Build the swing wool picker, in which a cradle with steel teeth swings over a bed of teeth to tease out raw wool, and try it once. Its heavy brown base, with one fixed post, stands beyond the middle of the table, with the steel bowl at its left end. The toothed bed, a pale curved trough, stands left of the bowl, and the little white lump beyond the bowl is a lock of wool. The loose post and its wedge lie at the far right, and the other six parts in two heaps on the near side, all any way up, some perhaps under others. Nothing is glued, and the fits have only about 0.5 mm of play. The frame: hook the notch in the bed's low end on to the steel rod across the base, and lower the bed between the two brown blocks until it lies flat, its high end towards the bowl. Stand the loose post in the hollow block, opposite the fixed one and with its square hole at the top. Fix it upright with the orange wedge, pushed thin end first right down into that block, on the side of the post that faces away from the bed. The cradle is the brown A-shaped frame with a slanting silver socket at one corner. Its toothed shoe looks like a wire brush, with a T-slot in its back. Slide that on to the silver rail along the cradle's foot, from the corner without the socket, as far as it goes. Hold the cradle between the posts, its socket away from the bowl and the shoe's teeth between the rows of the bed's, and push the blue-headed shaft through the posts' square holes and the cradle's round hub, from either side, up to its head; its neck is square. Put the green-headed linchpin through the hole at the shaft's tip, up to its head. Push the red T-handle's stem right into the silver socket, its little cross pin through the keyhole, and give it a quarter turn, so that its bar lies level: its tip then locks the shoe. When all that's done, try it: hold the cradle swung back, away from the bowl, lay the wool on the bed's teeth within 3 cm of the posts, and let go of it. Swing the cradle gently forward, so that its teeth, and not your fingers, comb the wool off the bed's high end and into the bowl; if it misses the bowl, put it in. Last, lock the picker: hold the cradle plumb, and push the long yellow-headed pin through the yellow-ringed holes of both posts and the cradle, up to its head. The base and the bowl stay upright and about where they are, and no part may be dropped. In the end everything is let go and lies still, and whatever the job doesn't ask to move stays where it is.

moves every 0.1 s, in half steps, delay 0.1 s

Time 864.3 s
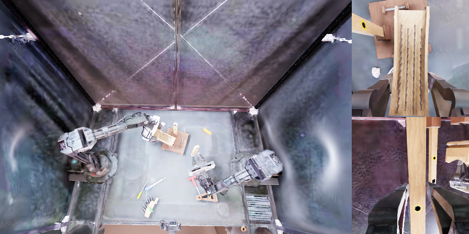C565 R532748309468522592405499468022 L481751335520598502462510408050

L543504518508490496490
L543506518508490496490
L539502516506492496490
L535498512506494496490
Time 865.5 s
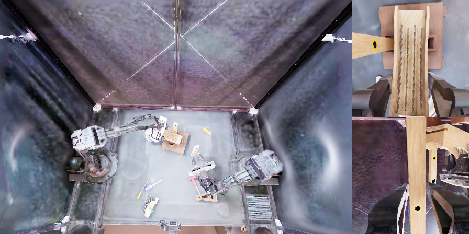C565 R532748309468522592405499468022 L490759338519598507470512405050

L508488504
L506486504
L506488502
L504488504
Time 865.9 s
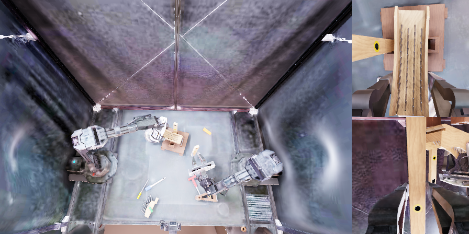C565 R532748309468522592405499468022 L490759338520598507470513405050

L504488502
L502488502
L502490502
L502490502
L502490502
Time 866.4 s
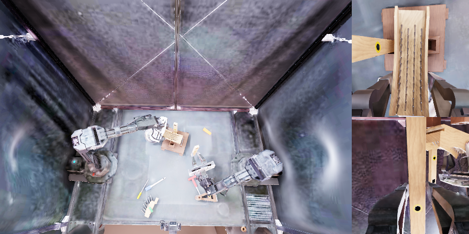C565 R532748309468522592405499468022 L491759338520598508471514405050

L502492502
L502494500
L500496500
hold
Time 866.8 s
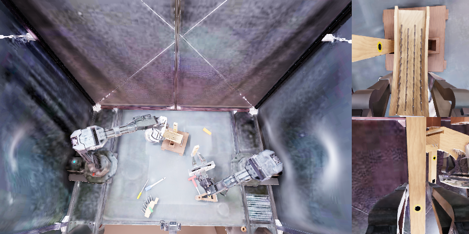C565 R532748309468522592405499468022 L491758338521598508471514405050

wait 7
L502508502502498502490
L502516504502496502490
L502522504
L500528502
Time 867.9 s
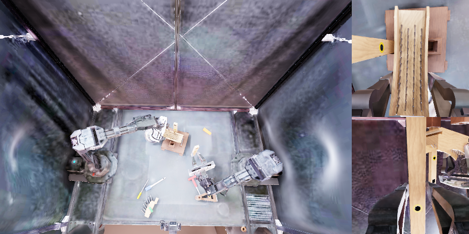C565 R532748309468522592405499468022 L492758339522597510472516405050

L496528498
L494526496
L492526492498498506490
L489526489498500506490
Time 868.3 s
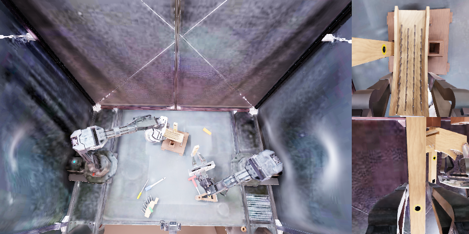C565 R532748309468522592405499468022 L492758339522597511473517405050

L492528492492500506490
L494526498486498509490
L492532504482498509490
L495528512482496509490
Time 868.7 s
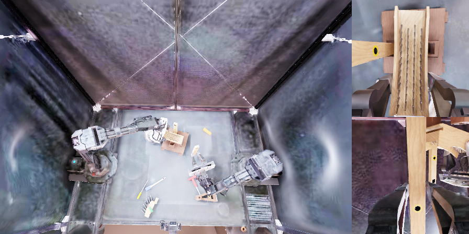C565 R532748309468522592405499468022 L492761337520598505472511405050

L495530514482494509490
L497526514484494507490
L495526512490496507490
L492524508494498506490
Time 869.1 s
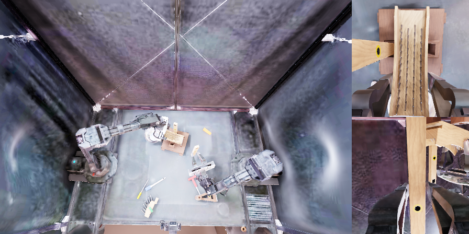C565 R532748309468522592405499468022 L492762338519598499474504404050

L490522509496498506490
L490522509496498506490
L490522509496498506490
L490522509496498504490
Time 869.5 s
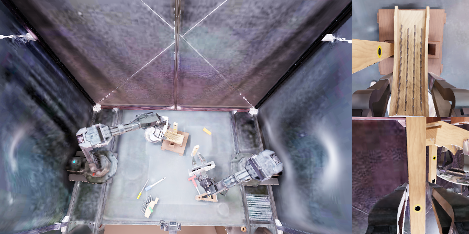C565 R532748309468522592405499468022 L492762338518598498474503404050

L490522509
L490520509
L492516504
L494506500
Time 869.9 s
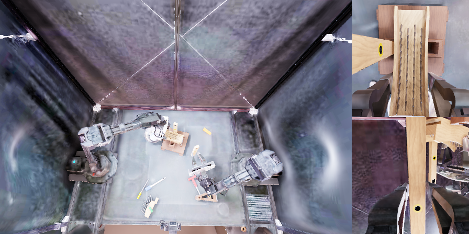C565 R532748309468522592405499468022 L492764339517599497474502403050

hold
hold
L502496498
L500496500
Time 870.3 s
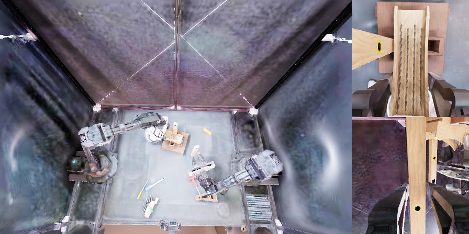C565 R532748309468522592405499468022 L491765339516599497474501403050

L502496498
L502496498
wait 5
L500504498502500502490
L502508498
L500514498
L502520496
L502520496
L502522496
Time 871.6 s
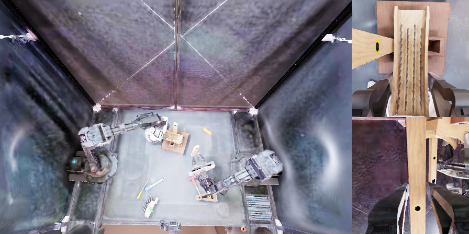C565 R532748309468522592405499468022 L491766339517599498475502403050

L500526498
L500526498
L500520498
L500516496
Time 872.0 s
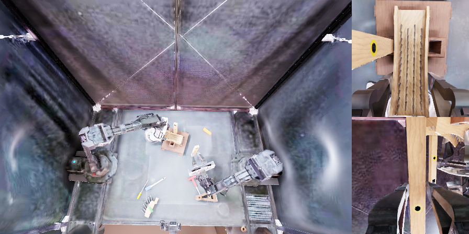C565 R532748309468522592405499468022 L491768339517599498475502403050

L500514498
L500514498
L500510498
L500508498
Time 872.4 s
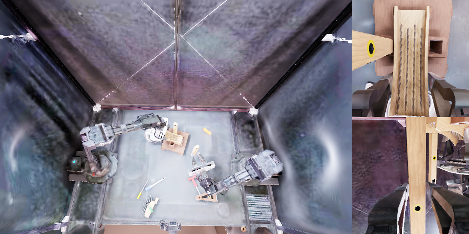C565 R532748309468522592405499468022 L491769339516599498474502403050

L500504498
hold
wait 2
L506502496
L510502495500502498490
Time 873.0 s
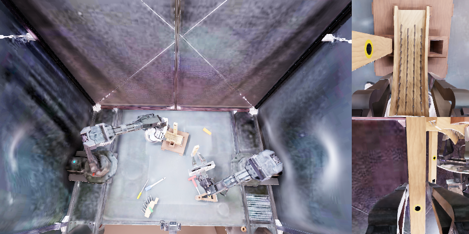C565 R532748309468522592405499468022 L491770339515599498475502403050

L516502495500502496490
L522502493500502494490
L520500495
L520500493500502494490
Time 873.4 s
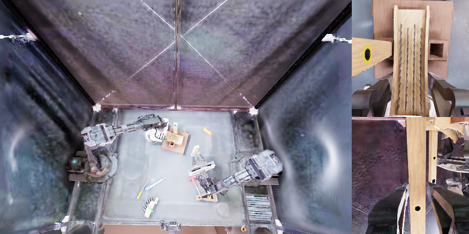C565 R532748309468522592405499468022 L493771339517599497475502403050

L522500493500502494490
L520502495500502492490
L514504497497502490490
L508508498497500486490
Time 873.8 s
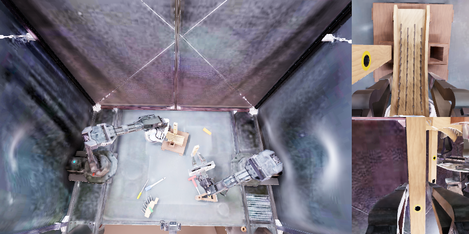C565 R532748309468522592405499468022 L494771338520598497474502403050

L500510500495500484490
L502504500497500486490
L502506502497498486490
L498512502495498486490
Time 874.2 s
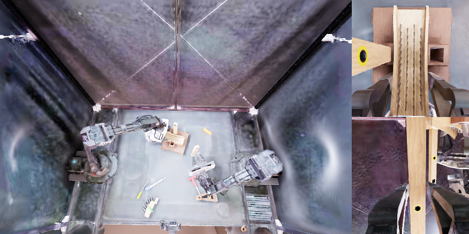C565 R532748309468522592405499468022 L494772338528596495473503404050

L500500500500500500490
L500500500500500500490
hold
hold
